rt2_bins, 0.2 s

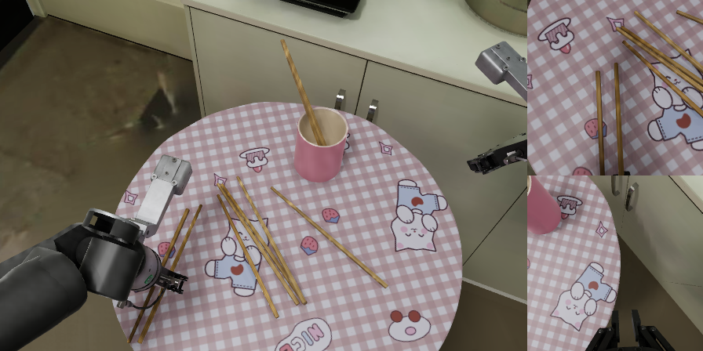R 489 -356 132, 41 11 -90, 26 -97 0, 14. L 448 151 29, 21 -13 -97, -52 -85 0, 5. Camera 122 73 823, 51 -12 -85, -23 -97 0

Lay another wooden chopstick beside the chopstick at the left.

0 128 128 128 128 128 128 201 127 129 124 128 128 128 255
